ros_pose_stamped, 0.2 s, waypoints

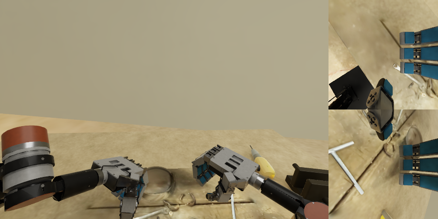R 531 -148 95, 10 16 -98, -98 -16 -12, 29, tips -99 -65 136, -96 -107 133, -71 -123 130, -44 -138 126. L 456 110 91, -27 24 -93, 96 2 -27, 30, tips -100 67 135, -96 110 133, -68 123 129, -40 134 122. Base. Camera 113 0 545, 94 0 -35, 0 -100 0
right_pose: {position: {x: 0.5312, y: -0.1482, z: 0.0946}, orientation: {x: -0.761, y: 0.642, z: 0.012, w: 0.092}}
right_gripper: {position: 0.0294}
right_thumb: {thumb_x: -0.0987, thumb_y: -0.0649, thumb_z: 0.1364}
right_index: {index_x: -0.0964, index_y: -0.1071, index_z: 0.1331}
right_middle: {middle_x: -0.0705, middle_y: -0.1231, middle_z: 0.1296}
right_ring: {ring_x: -0.0443, ring_y: -0.1382, ring_z: 0.1256}
left_pose: {position: {x: 0.4558, y: 0.1104, z: 0.0909}, orientation: {x: -0.700, y: -0.691, z: 0.013, w: 0.181}}
left_gripper: {position: 0.0301}
left_thumb: {thumb_x: -0.1003, thumb_y: 0.0672, thumb_z: 0.1346}
left_index: {index_x: -0.0961, index_y: 0.1105, index_z: 0.1327}
left_middle: {middle_x: -0.0683, middle_y: 0.1234, middle_z: 0.1295}
left_ring: {ring_x: -0.0398, ring_y: 0.1343, ring_z: 0.1215}
base: {forward: 0.0000, left: 0.0000, turn_left: 0.000}

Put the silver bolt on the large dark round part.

right_pose: {position: {x: 0.5313, y: -0.1484, z: 0.0947}, orientation: {x: -0.761, y: 0.642, z: 0.011, w: 0.091}}
right_gripper: {position: 0.0307}
right_thumb: {thumb_x: -0.0985, thumb_y: -0.0655, thumb_z: 0.1360}
right_index: {index_x: -0.0959, index_y: -0.1064, index_z: 0.1327}
right_middle: {middle_x: -0.0703, middle_y: -0.1227, middle_z: 0.1294}
right_ring: {ring_x: -0.0439, ring_y: -0.1374, ring_z: 0.1251}
left_pose: {position: {x: 0.4637, y: 0.1074, z: 0.0782}, orientation: {x: -0.678, y: -0.714, z: 0.014, w: 0.174}}
left_gripper: {position: 0.0314}
left_thumb: {thumb_x: -0.0997, thumb_y: 0.0668, thumb_z: 0.1348}
left_middle: {middle_x: -0.0684, middle_y: 0.1236, middle_z: 0.1296}
left_ring: {ring_x: -0.0397, ring_y: 0.1341, ring_z: 0.1214}
base: {forward: 0.0000, left: 0.0000, turn_left: 0.001}
